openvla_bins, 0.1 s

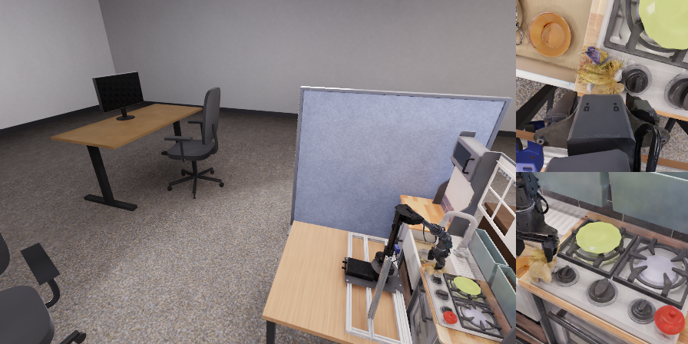R 828 425 1208, 2 89 46, -8 46 -89, 56. Camera 997, 0 -89 -46

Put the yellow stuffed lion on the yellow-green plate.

127 132 129 128 128 128 253
